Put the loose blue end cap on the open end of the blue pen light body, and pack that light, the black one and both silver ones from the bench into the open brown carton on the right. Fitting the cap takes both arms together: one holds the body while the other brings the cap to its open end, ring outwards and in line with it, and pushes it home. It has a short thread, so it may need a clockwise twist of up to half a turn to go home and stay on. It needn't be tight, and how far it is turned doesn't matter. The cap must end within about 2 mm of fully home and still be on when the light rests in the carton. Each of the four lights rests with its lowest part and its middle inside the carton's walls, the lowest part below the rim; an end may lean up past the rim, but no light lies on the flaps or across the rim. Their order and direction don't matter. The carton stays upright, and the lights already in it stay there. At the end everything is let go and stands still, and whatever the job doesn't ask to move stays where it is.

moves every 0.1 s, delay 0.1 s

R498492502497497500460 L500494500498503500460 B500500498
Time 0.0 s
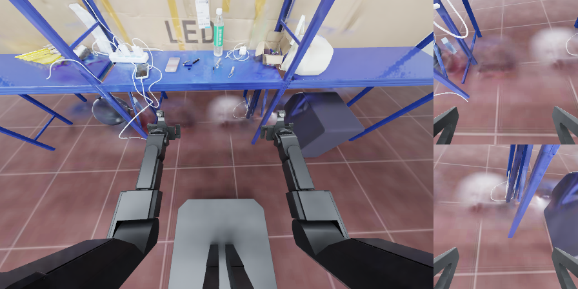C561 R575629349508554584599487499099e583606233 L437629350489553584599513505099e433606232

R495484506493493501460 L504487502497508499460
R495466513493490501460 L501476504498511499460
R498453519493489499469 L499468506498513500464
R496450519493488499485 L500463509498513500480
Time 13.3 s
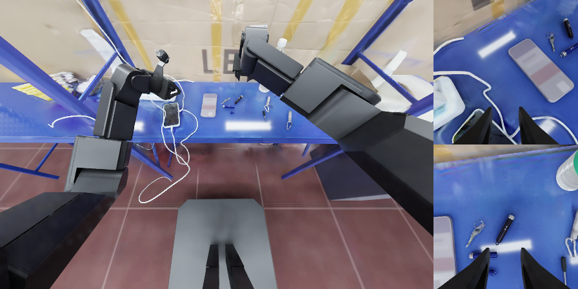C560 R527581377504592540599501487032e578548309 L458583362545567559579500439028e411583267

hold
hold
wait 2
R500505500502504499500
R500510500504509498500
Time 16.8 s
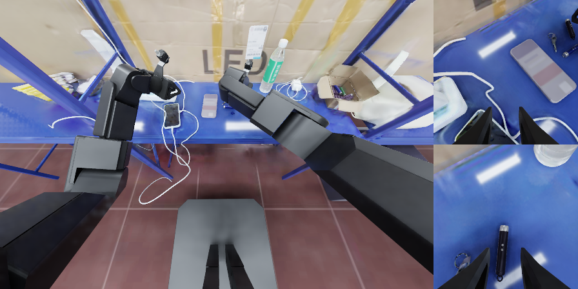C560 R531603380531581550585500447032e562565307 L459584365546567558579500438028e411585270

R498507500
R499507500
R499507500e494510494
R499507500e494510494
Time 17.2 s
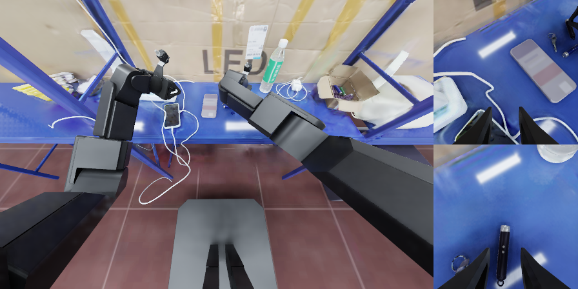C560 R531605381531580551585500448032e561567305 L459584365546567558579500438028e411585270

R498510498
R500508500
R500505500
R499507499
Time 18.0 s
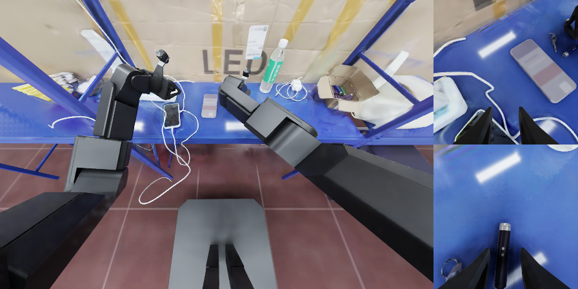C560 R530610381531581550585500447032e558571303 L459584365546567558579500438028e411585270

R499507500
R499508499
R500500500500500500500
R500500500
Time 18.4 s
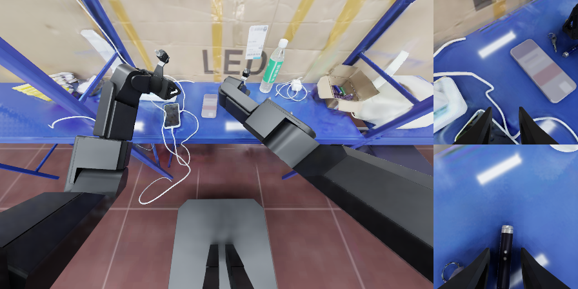C560 R530611382531580551585501447033e558572302 L459584365546567558579500438028e411585270

hold
R500499500
R501498500
R500498500
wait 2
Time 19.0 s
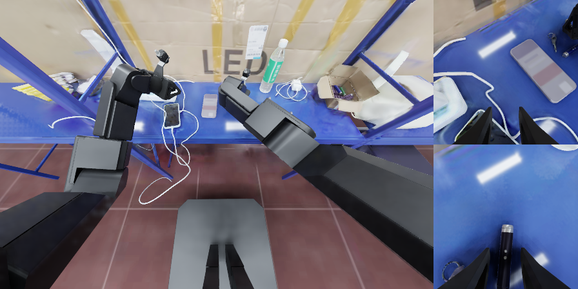C560 R530611381530581551585501447033e558572302 L459584365546567558579500438028e411585270

R501498500501500500468
R501498500501500500468
R500498501501499500483
R501499501500499499490
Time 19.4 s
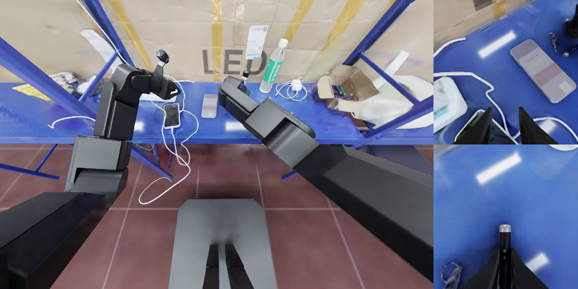C560 R530611381531581551585501447011e558572302 L459584365546567558579500438028e411585270

R501499500500499499490
R500499500501500500490
hold
hold
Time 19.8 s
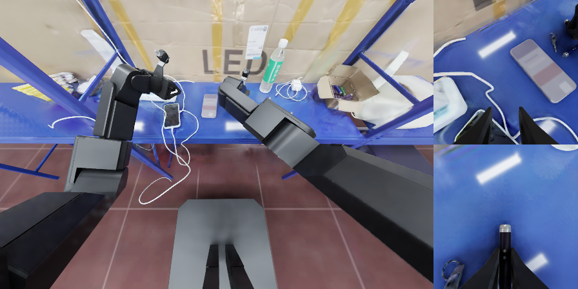C560 R530611381531580551585501447012e558570303 L459584365546567558579500438028e411585270

R500486500499500500490
R501472500
R523464505501498498490
R545458510503498497490
R555466509503500496490
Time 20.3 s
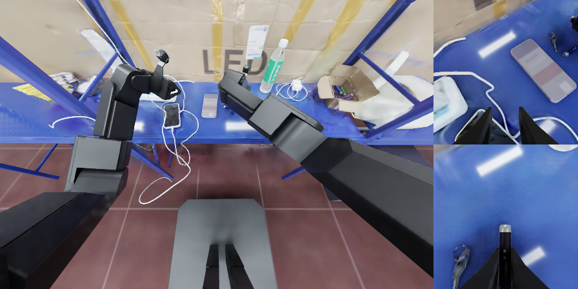C560 R531604379528584547586499449012e563567305 L459584365546567558579500439028e411585270

R545474507502499497490
R533478504502498498490
R520483504
R524483504
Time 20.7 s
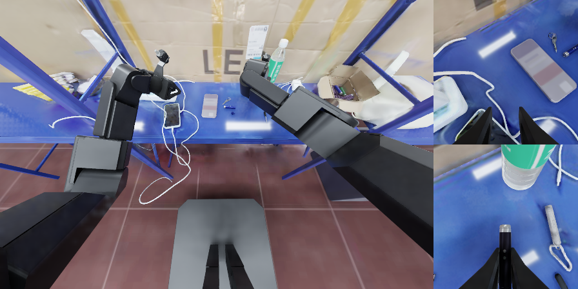C560 R549596381531582547586497450012e580562305 L459584365546567558579500438028e411585270

R529483503501499499490
R541480504501499499490
R531484504
R528486504502501499490
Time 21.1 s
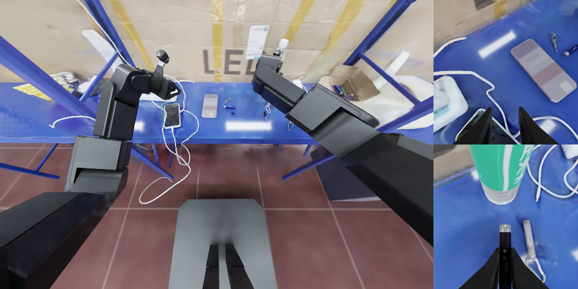C560 R561593381532582547587495451012e589559303 L459584365546567558579500438028e411585270

R529487504501499499490
R539486503501499499490e531483493
R534488503e525483496
R533486505502500497490
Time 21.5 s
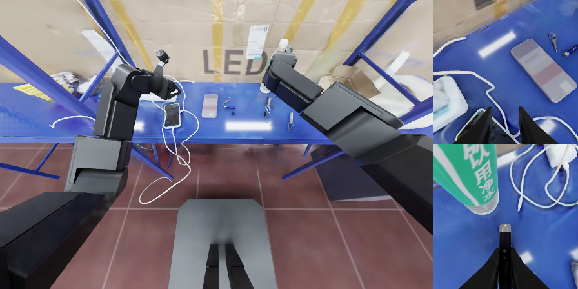C560 R572592381531583546588493452012e597557301 L459584365546567558579500438028e411585270

R529490504
R537491503501500499490
R534492502
R532494501501501499490
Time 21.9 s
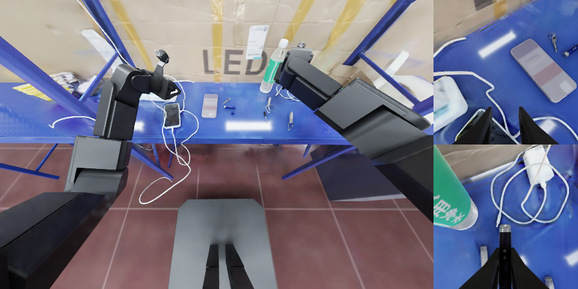C560 R581589382531582548589492455012e603554298 L459584365546567558579500438028e411585270

R533496502e520488491
R546496500500502499490e524486488
R538492500500502496490
R531490503
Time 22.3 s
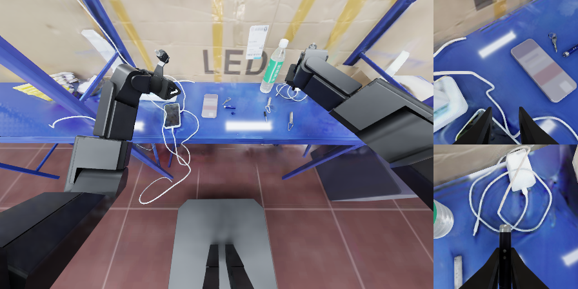C560 R593590381531583547590490457012e611551294 L460584365546567558579500438028e411585270

R535492504500500499490
R550493502500502498490
R543493501501505498490
R539493501500504499490
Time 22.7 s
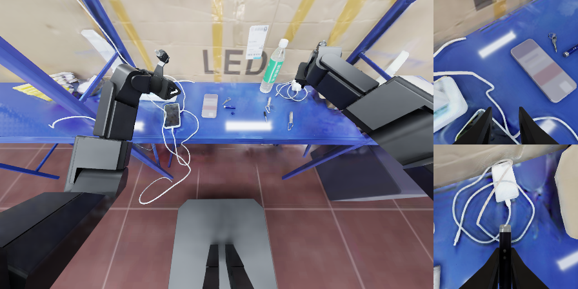C560 R602589382531582548591489460012e615549292 L459584365546567558579500438028e411585270

R537494503
R550491502500503498490
R543491500500504498490
R540492501501504499490
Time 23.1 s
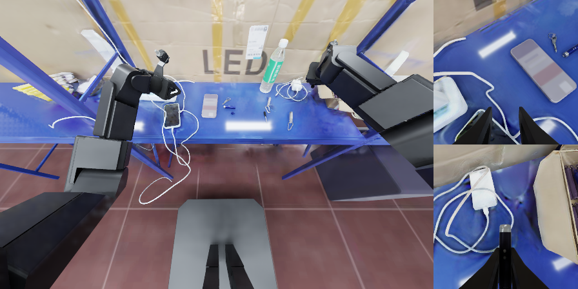C560 R615588383532583546591486461012e620547288 L459584365546567558579500438028e411585270

R538493503501501499490
R550492501500503499490
R542491499500505499490
R542493500501505499490
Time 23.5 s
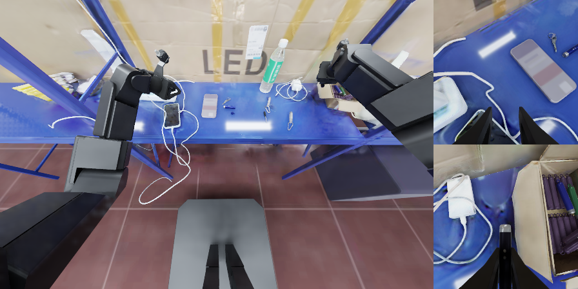C560 R624588384532583547592485464012e622545287 L459584365546567558579500438028e411585270

R539496504501501499490
R550496502500503499490
R542494498500505499490
R541499499500506500490
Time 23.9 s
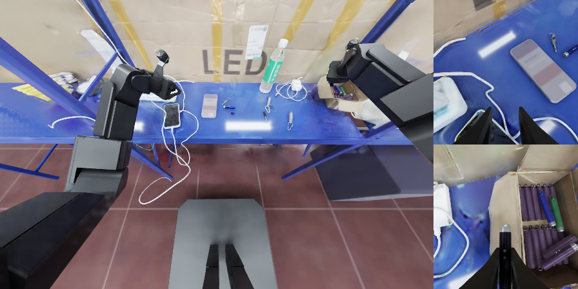C560 R634588385532582547592483466012e624542286 L459584365546567558579500438028e411585270

R538505505500502500490
R541507505500504500490
R528506503500504500490e492498509
R512512505
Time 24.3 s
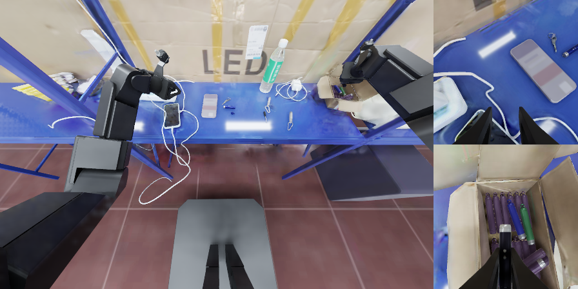C560 R649590386534582546592481464012e623539288 L459584365546567558579500438028e411585270

R504514508
R505516505
R507509505
R507505504
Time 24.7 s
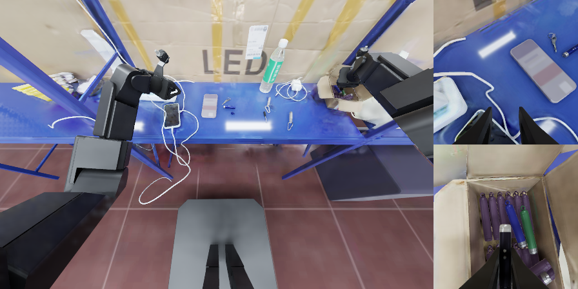C560 R652596388534582546592482465012e620540291 L459584365546567558579500438028e411585270

R505503503
R502503503
R502504504
R501504505
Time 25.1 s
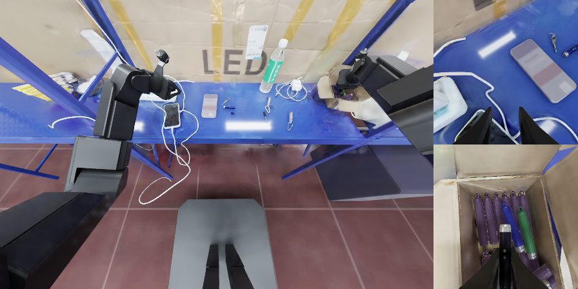C560 R653598389534582546592483464012e617540293 L459584365546567558579500438028e411585270

R502505504
R502502503
R503500501
R502498502
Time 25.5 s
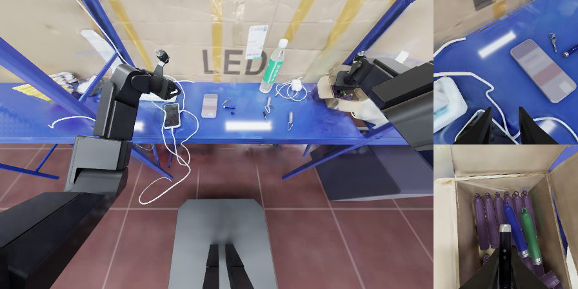C560 R653601389533582546592483463012e615540295 L459584365546567558579500438028e411585270

R501497502
R499497503
R498497504
R499497503
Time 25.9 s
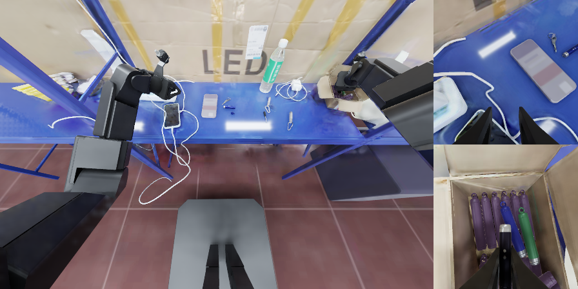C560 R653600389534582546591483463012e615539296 L459584365546567558579500438028e411585270

R499498501
R502500499
hold
hold
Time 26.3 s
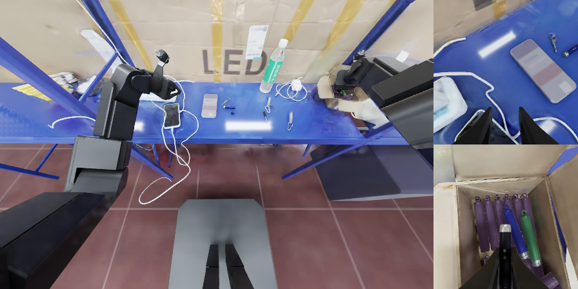C560 R653600390534582546591483463012e614539296 L459584365546567558579500438028e411585270

hold
R502500499
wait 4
R500499500500500500520
R500500500500500500520
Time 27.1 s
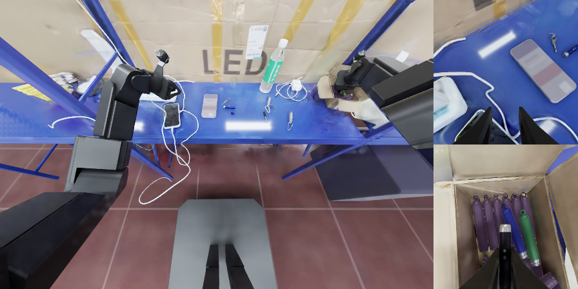C560 R653600390534582546591483463013e614539296 L459584365546567558579500438028e411585270

R500499500500500500516
hold
hold
hold
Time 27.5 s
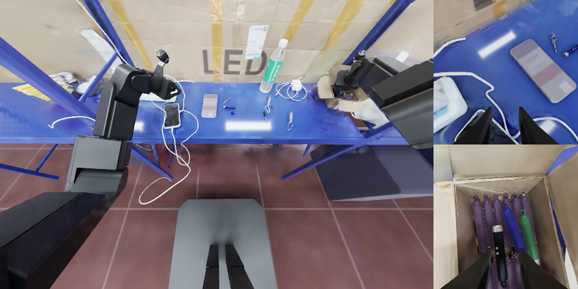C560 R653600390534582546591483463030e616539295 L459584365546567558579500438028e411585270

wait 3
R496487497
R493475493
R477465493503497500500
R466467488503497501500
R453479493504494501500
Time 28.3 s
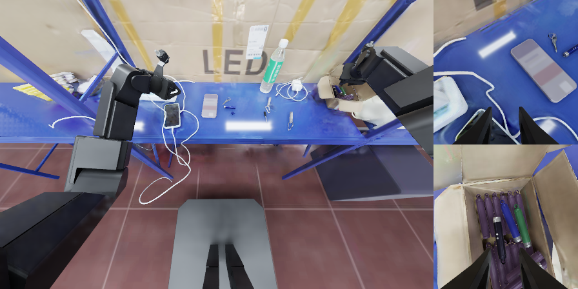C560 R650590386536583543589482459030e621540289 L459584365546567558579500438028e411585270

R451490495504494501500
R454499491503495502500
R474500492502496501500
R480499487502497501500
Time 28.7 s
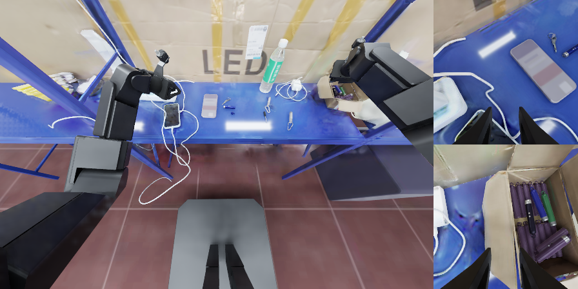C560 R631587383532581549592485464030e626545283 L459584365546567558579500438028e411585270

R479500480503499502500
R469505476503497502500
R477504485501497502500e504514487
R476501486502496502500e503514488
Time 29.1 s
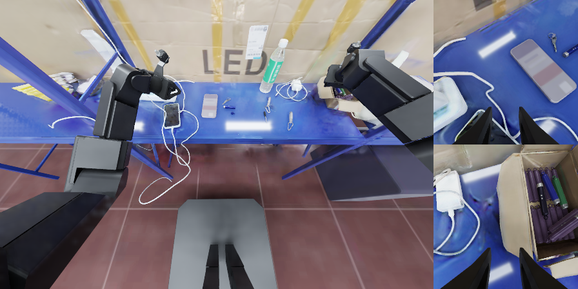C560 R623588376531581551593487465030e628549278 L459584365546567558579500438028e411585270

R474501482504499503500
R463506477503495502500
R477504484501496501500
R481501484502497501500
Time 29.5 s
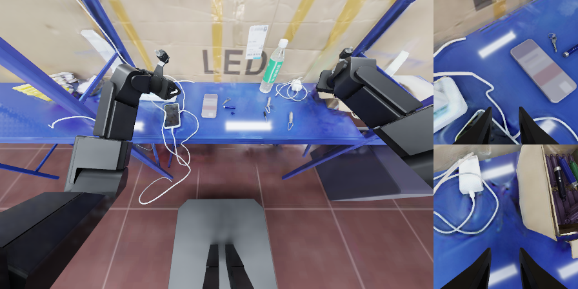C560 R613589370526580554594492466030e628553274 L459584365546567558579500438028e411585270

R479501479503499501500
R469506474503497502500
R477504483501497501500
R479506484501497501500
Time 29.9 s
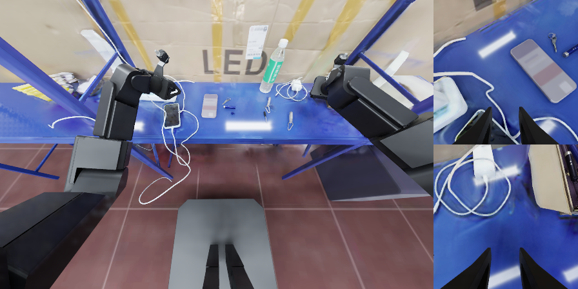C560 R606590363525578557594495466030e629556271 L459584365546567558579500438028e411585270

R476508482503498502500
R466514476502496502500
R475511483500497501500
R474511487501497502500
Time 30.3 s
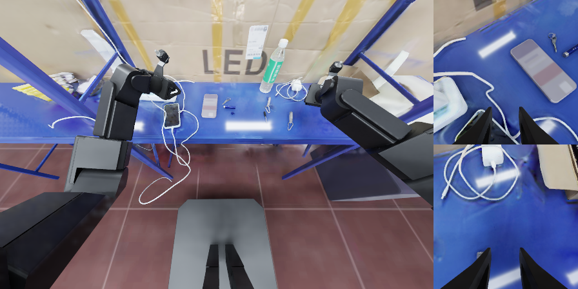C560 R598592356525577559594496466030e628560269 L459584365546567558579500438028e411585270

R474513487502498503500e492519494
R471517483500496503500
R475514486500497504500
R482507491501498502500
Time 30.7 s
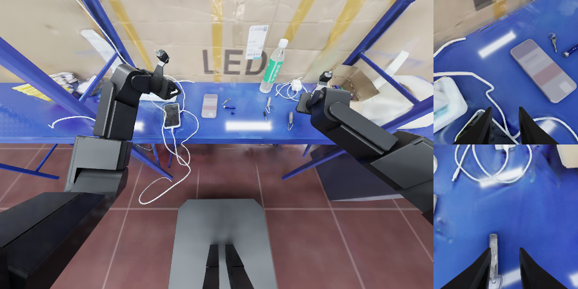C560 R592596352522576561595498467030e626564267 L459584365546567558579500438028e411585270

R485507492
R486510494500498502500
R489511495
R491513495
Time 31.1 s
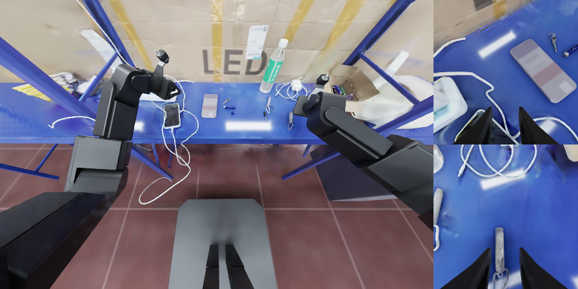C560 R589598350522575562595499468030e625566267 L459584365546567558579500438028e411585270

R493511497
R493512497
R495512497
R495510497
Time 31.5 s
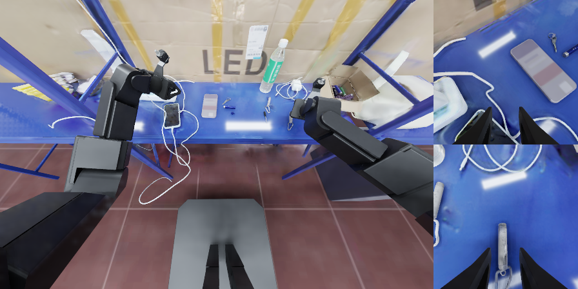C560 R588600350521574563595499469030e625568266 L459584365546567558579500438028e411585270

R497508498
R498506499
R498506499
R498506499
R498506498
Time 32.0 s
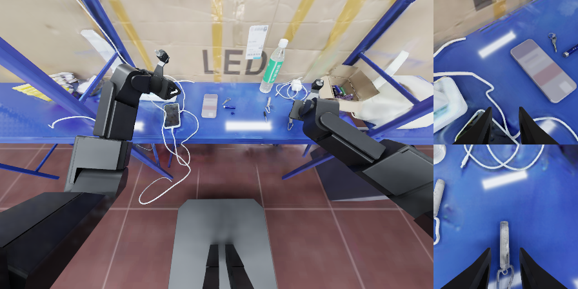C560 R587601350521575563595499469030e624569266 L459584365546567558579500438028e411585270

R500505498
R500503499
hold
hold
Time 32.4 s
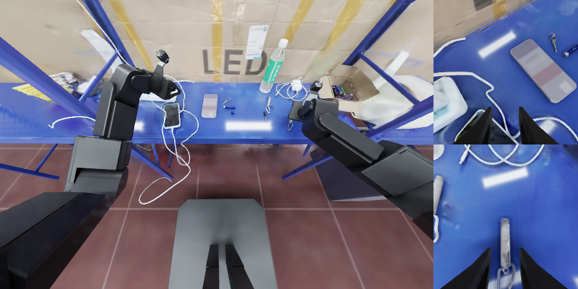C560 R587602349521575562595500469030e624569265 L459584365546567558579500438028e411585270

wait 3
R501502501
R501504502
R501507502500499500500
R501509501
